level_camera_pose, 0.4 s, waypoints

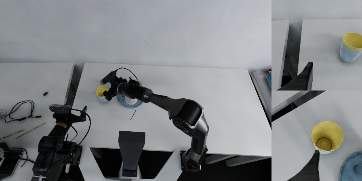R -120 727 461, -51 73 46, 65 -2 76, 80. L -283 717 342, 11 44 89, 99 -2 -11, 95. Camera 900, 2 85 53, 100 -2 0
R470682365449573546565498576080 L429679335511544589599498489095

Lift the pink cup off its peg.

R484678358474568569593498537080 L438673344519565573597499476095
